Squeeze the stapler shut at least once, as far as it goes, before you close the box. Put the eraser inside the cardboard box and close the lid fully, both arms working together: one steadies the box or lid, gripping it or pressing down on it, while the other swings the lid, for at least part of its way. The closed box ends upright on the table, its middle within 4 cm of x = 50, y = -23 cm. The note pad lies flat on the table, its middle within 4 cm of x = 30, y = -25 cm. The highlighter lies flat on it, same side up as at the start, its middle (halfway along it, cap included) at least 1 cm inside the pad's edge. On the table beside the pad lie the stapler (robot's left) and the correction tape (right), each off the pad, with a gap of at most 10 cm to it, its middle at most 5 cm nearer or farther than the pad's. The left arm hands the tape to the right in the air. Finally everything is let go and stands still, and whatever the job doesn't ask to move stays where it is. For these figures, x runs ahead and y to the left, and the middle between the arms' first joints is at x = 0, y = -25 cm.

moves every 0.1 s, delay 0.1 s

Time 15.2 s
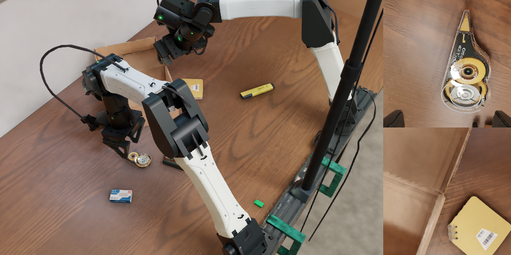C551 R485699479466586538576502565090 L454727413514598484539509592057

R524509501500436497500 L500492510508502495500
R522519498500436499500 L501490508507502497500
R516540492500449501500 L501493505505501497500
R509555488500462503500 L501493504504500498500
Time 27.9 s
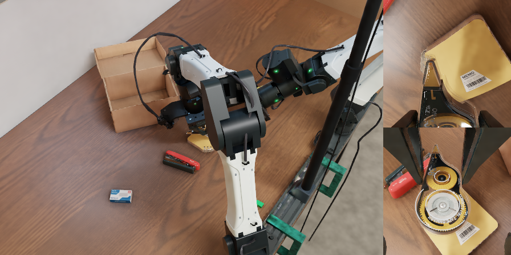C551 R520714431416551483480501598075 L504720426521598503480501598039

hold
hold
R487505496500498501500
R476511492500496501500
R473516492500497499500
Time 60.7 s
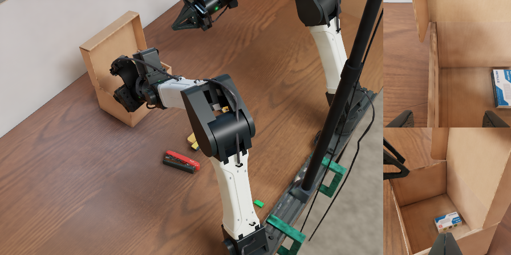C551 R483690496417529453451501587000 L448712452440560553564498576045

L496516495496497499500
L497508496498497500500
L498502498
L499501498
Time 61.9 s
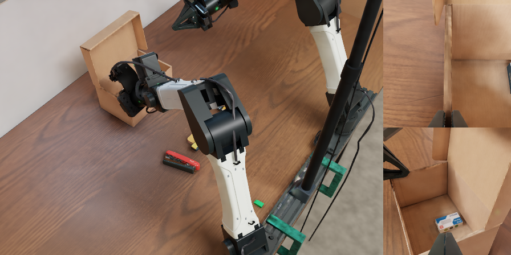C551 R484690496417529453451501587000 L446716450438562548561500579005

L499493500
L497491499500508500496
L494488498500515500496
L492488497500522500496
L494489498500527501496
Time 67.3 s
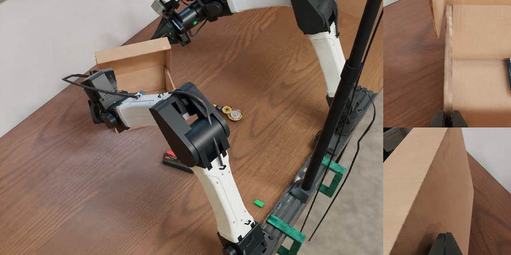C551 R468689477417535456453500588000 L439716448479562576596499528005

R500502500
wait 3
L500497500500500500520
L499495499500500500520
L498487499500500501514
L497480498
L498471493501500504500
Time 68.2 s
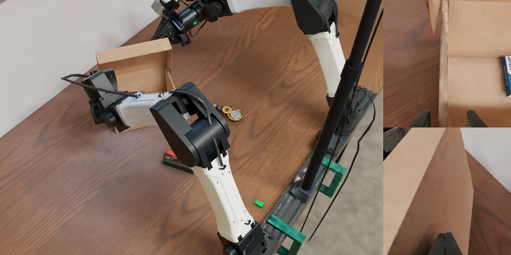C551 R468690477417535456453500588000 L441716447482564575596496527024

L498462488502500505500
R502504493500501498500 L501457475503500506507
R504506486501502497500 L502455463504499507507
R506507480502503496500 L506465447503499507540
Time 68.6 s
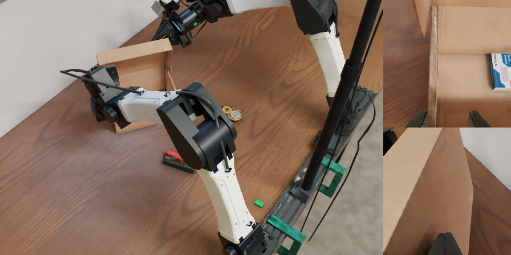C551 R468691476418536456453501588000 L444710444484565574596494526028

R506502479503503497500 L507477436502499506540
R505501481503504498500 L509486436501500505540
R505504483503505498500 L510490441500501505524
R506514481503506496500 L505492462500501506512
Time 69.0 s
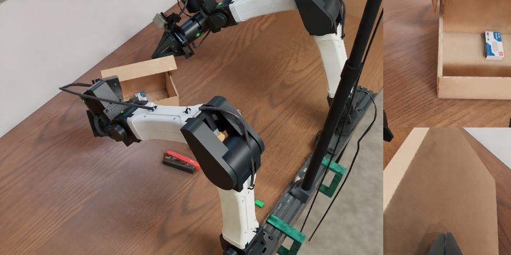C551 R470695468419539457454502589000 L448704425482563575596494528084

R506520479503507494500 L500493480501501506500
R506525482503507494500 L497495490500501505500
R505527486504508495500 L496497491500500505500
R504528492504508495500 L495496491500500505500
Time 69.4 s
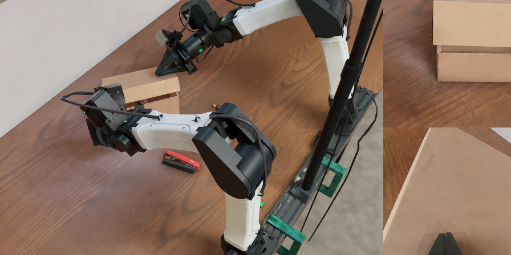C551 R472703459419544460457502590000 L450703420483563576596494527090

R503529495503507495500 L495496491500500505500
R502527497503507496500 L494495493500499505500
R502530497503506495500 L496495497501500504500
R501525499501505495500 L498498498
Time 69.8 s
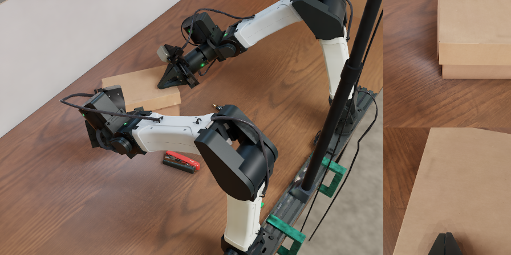C551 R474711455419548466461500592000 L449702419481562576596497526090

R500518502501504496500 L498500498
R499514504500503497500 L499501499
R500514504500502496500
R500514503500502497500
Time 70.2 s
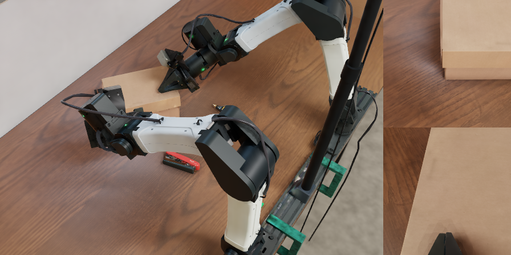C551 R474712455419549468463499593000 L449702418480562576596499526090

R500514503500502497500
R500512503500502497500
R501512502500502496500
R501511502500501497500
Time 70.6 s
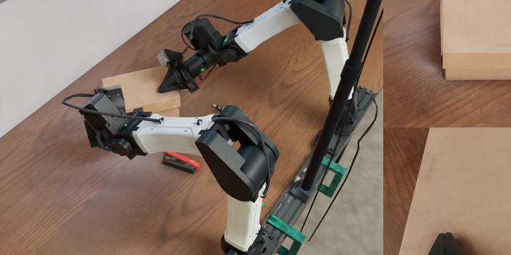C551 R474713455419549468463499593000 L448702418480562576596499526090

R501511502500501497500
R501511502500501497500
R501510501500501497500
R501510501500501497500
R501510502500501497500
R501510502500501497500
R501510502500501497500
R501510502500501497500
R501510501500501497500
R501510502
R501493502500501497500
R501475502500501497500
R520462499
R540451496
R559451493502500506540
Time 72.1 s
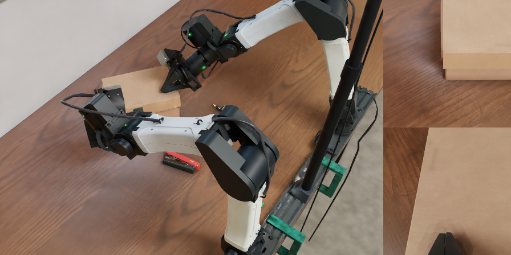C551 R478713454423556468465505593000 L448702418480562576596499526090

R567453492503499510540
R574463494502499509540
R576470492502497508540
R564472491502496509540
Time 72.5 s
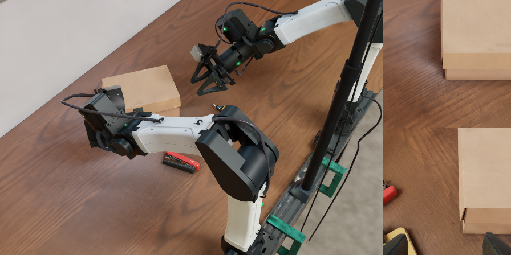C551 R502706451423557471468505595058 L448702418480562576596499526090

R552472491502495510523
R529476493502494509508
R513479494502494509500
R504481495502494508500
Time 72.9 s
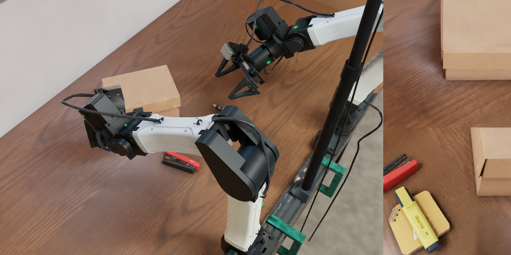C551 R517703449422556472469505595090 L448702418480562576596499526090

R503483496501496508500
R503482497501496508500
R502482497501496508500
R501483498501497507500
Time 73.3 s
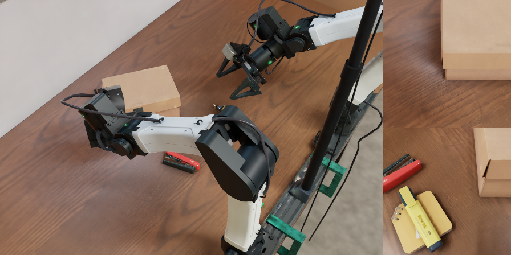C551 R518702448422554470466504594090 L448702418480562576596499526090

R500489498501498504500
R499494499
R499497500
R499498501
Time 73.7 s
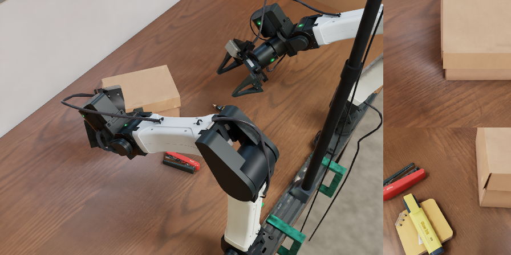C551 R518699447420551468464501593090 L448702418480562576596499526090

R499498501
R499498501
R499498501
R499498501
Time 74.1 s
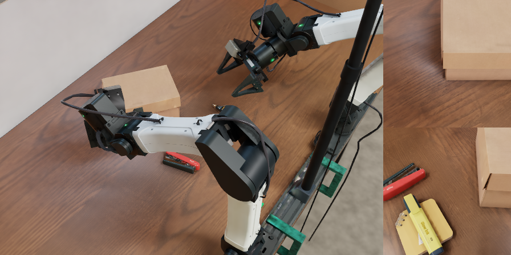C551 R518699447420551468464501593090 L448702418480562576596499526090

R499499501
hold
R499499501
hold
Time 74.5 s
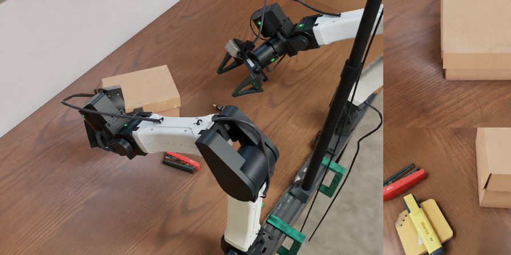C551 R518699447420551468464501593090 L448702418480562576596499526090

hold
hold
hold
hold
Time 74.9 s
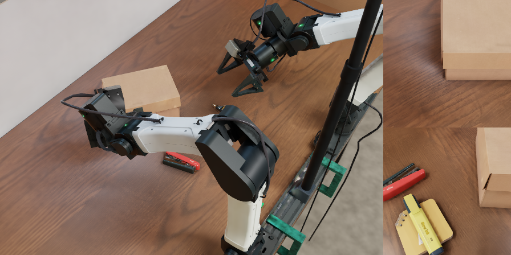C551 R518699447420551468464501593090 L448702418480562576596499526090

done
